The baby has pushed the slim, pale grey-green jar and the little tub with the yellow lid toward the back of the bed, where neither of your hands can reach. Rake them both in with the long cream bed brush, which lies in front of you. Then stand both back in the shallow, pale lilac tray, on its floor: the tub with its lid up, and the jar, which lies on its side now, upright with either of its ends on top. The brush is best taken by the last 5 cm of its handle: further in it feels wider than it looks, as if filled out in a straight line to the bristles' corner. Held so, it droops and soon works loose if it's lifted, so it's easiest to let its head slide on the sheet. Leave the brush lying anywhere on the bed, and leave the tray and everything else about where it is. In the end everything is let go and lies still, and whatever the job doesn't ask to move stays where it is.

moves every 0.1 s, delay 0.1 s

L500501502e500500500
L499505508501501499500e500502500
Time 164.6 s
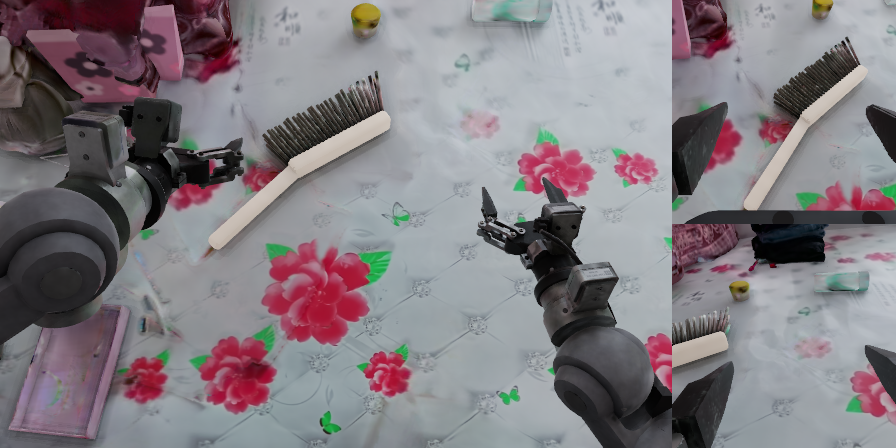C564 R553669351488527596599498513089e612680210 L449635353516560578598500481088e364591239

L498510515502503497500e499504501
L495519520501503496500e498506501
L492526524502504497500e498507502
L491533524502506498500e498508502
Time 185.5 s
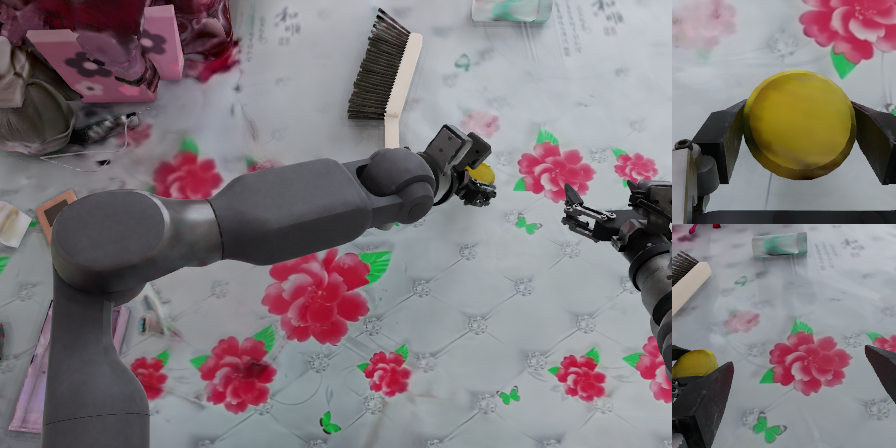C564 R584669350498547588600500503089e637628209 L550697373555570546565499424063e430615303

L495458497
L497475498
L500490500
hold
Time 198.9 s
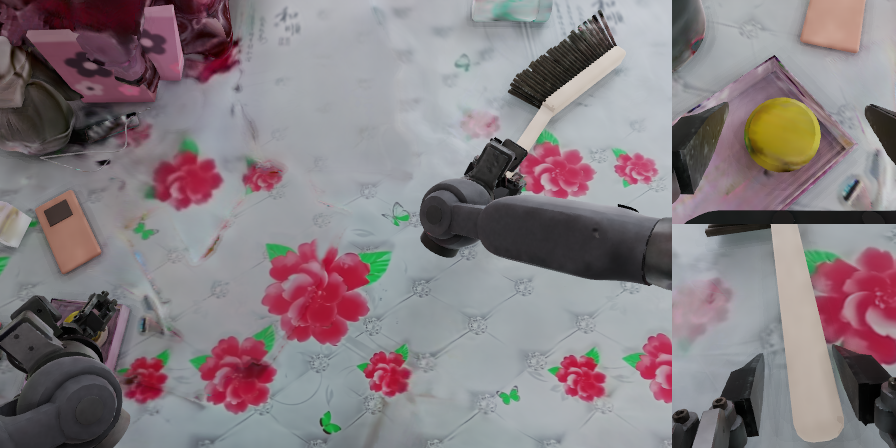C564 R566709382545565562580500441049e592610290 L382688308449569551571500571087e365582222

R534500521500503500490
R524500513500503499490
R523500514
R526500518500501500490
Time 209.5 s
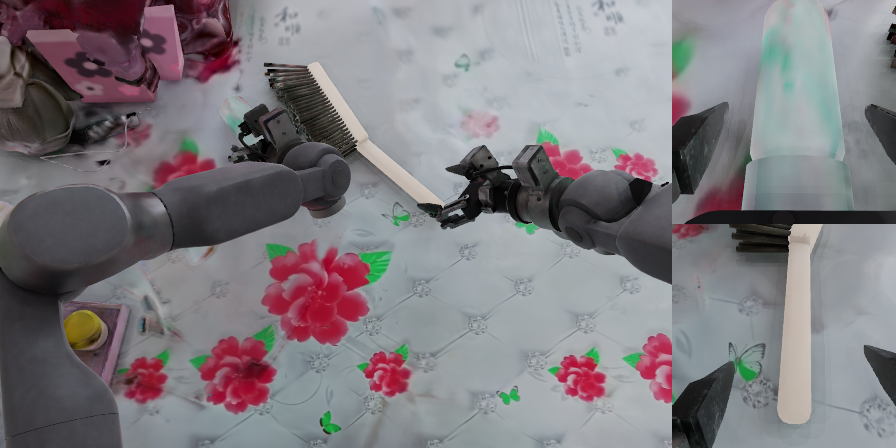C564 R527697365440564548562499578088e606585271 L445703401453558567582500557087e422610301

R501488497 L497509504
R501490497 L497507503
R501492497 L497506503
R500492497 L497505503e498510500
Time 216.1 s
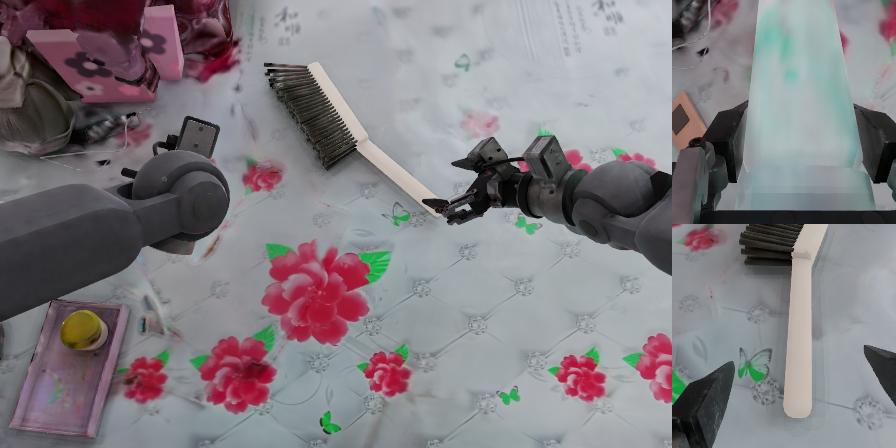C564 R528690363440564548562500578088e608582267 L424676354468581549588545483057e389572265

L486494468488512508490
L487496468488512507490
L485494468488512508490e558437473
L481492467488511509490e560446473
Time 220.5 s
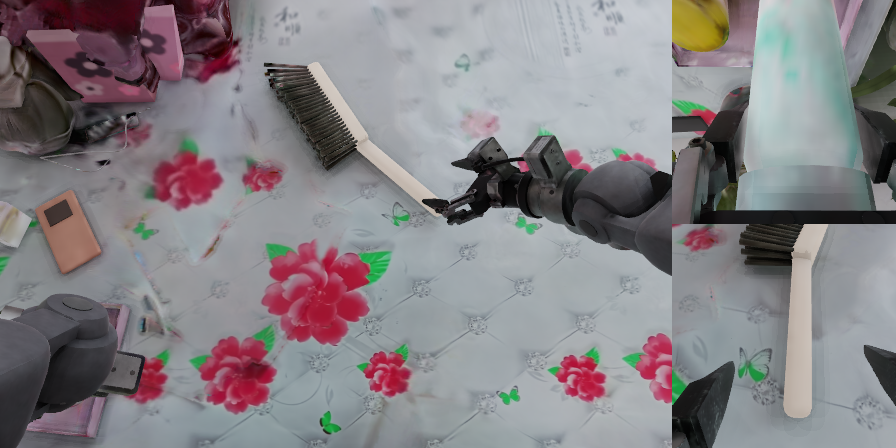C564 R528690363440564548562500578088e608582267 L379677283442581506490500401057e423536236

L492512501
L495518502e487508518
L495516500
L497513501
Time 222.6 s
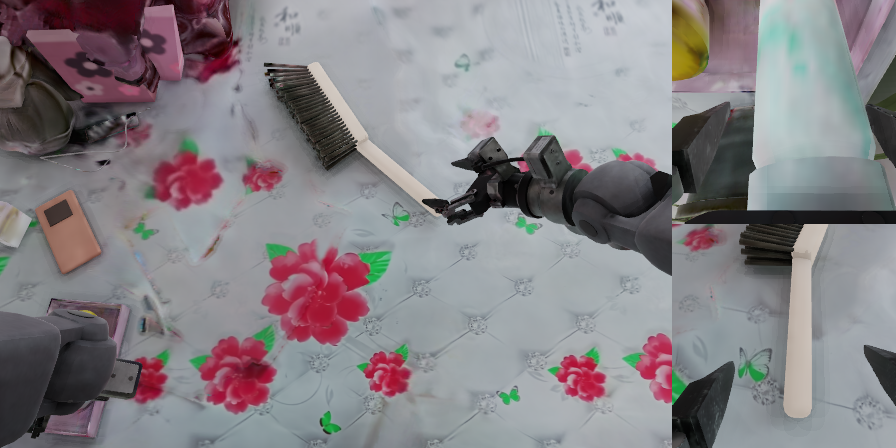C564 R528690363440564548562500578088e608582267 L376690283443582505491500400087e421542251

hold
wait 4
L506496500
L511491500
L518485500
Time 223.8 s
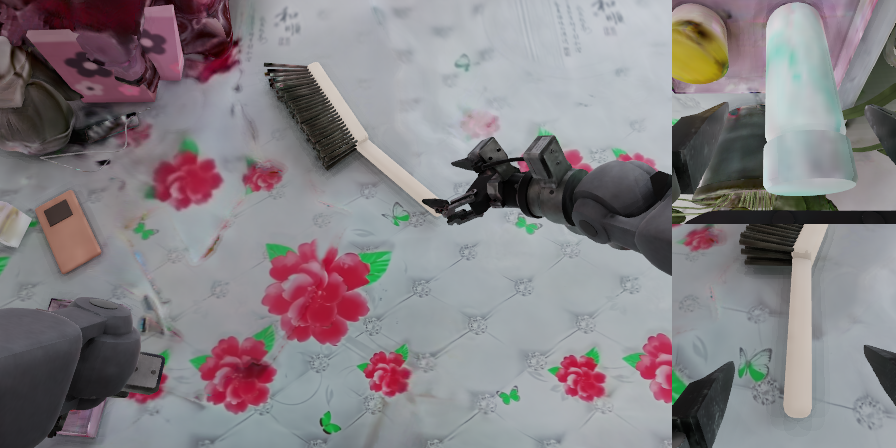C564 R528690363440564548562500578088e608582267 L389681283443582504491499400087e428537244

L516490509
L511493506
L508495505e497500497
L506495504e495500497
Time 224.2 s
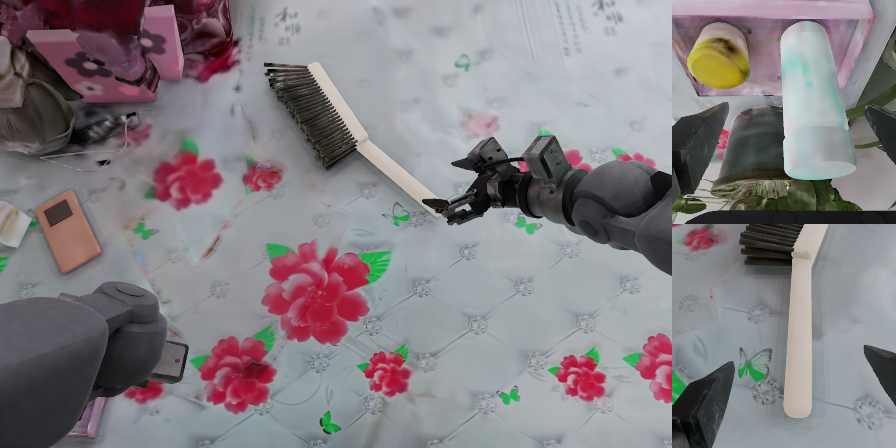C564 R528690363440564548562500578088e608582267 L394678286443582505491499400087e431536241

L507497504
L506496504
L506496503
L505496503
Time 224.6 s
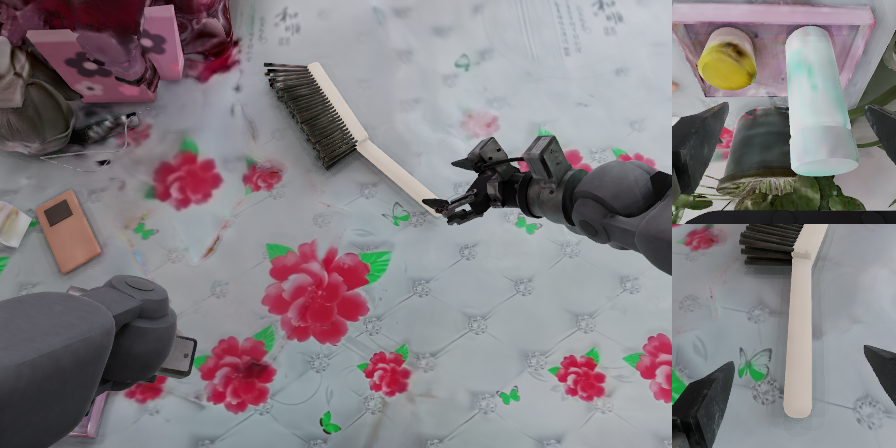C564 R528690363440564548562500578088e608582267 L397677287443582505490499400087e430536241

L502498502
hold
hold
hold
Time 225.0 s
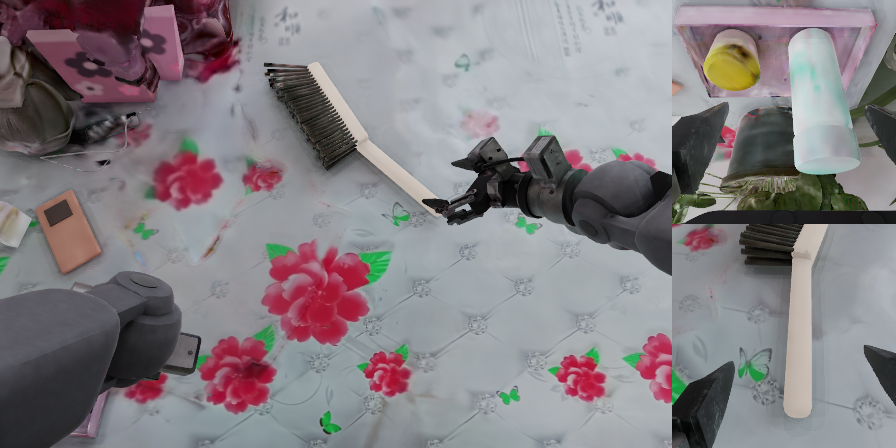C564 R528690363440564548562500578088e608582267 L398677287443582505490499400087e431536241

hold
hold
hold
hold
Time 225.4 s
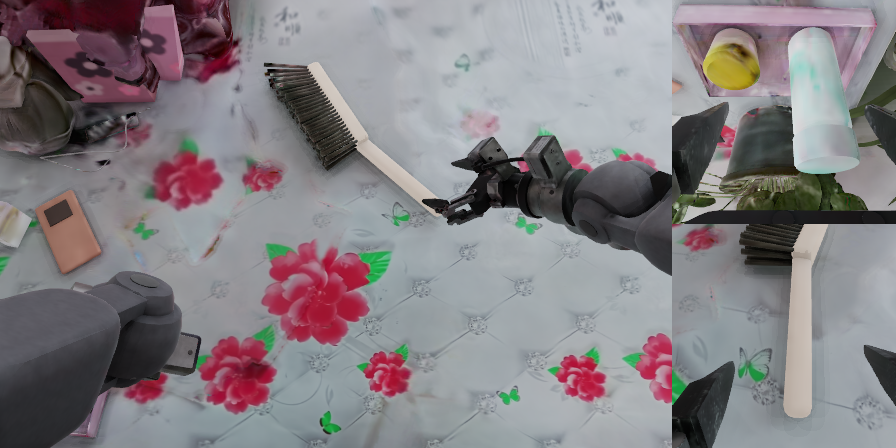C564 R528690363440564548562500578088e608582267 L398677287443582505491499400087e431536241

hold
hold
hold
hold
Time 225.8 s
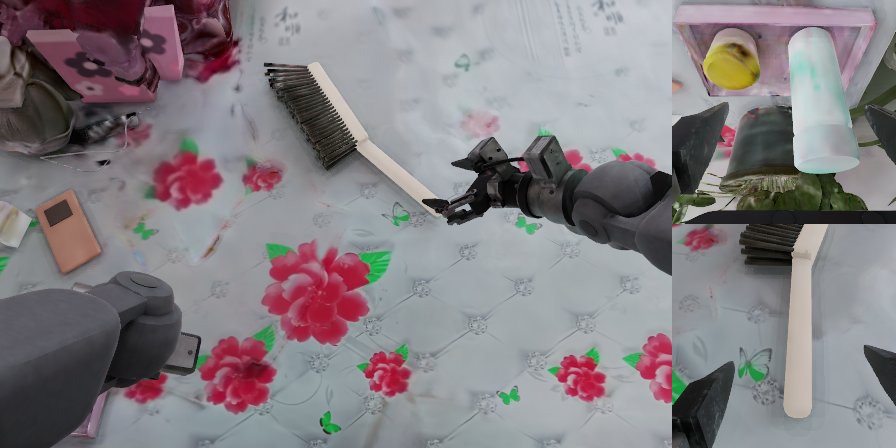C564 R528690363440564548562500578088e608582267 L398677287443582505491499400087e431536241

hold
hold
hold
hold
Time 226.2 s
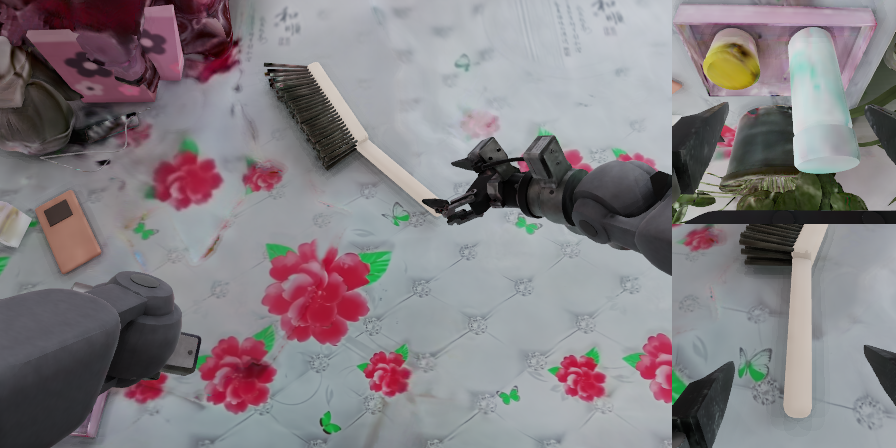C564 R528690363440564548562500578088e608582267 L398677287443582505491499400087e431536241

done
